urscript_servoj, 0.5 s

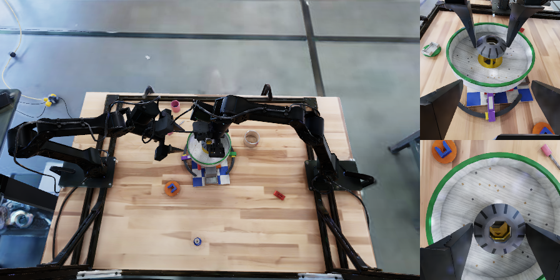R joints -11 121 115 -68 -5 -17, 80 6 161, -3 26 -96, 100 10 -1, 58. L joints 22 68 41 -10 19 10, 76 112 183, -2 -82 -58, -100 -1 6, 79. Camera -314 6 1024, 42 0 -91, 1 -100 1
servoj([-0.1920, 2.1205, 2.0006, -1.1862, -0.0867, -0.2907]) # right
rq_move(71) # right
servoj([0.3925, 1.1892, 0.7138, -0.1731, 0.3309, 0.1746]) # left
rq_move(3) # left

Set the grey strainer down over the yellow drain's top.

servoj([-0.1915, 2.1114, 1.9440, -1.1354, -0.0864, -0.2872]) # right
rq_move(200) # right
rq_move(0) # left
